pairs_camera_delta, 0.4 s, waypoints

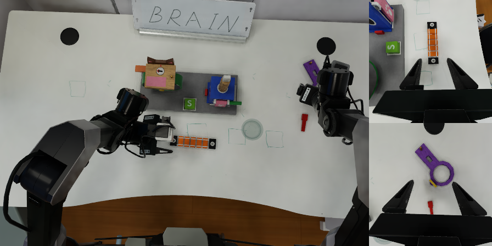R 382 -89 924, 22 -36 91, 94 33 -10, 97. L -43 45 913, 70 19 69, -10 98 -17, 65. Camera 951, 0 -17 -99

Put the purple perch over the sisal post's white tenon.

R: position x=+17 y=-3 z=+6 rotation rx=+1.1 ry=+0.7 rz=+7.8 grip=+1 | L: position x=-1 y=+1 z=+2 rotation rx=-0.5 ry=-0.3 rz=-0.1 grip=+1
